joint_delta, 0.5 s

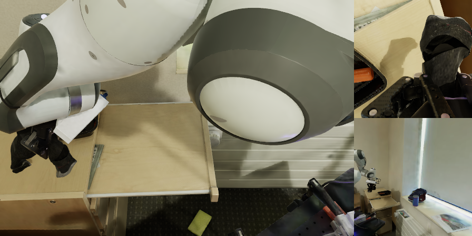R joints 48 40 -17 -100 39 146 -31, 583 403 127, 7 26 -96, -57 80 18, 29. Camera 48 376 741, 56 -35 -75, -53 -85 0

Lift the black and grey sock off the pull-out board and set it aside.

R447648564628502535398471
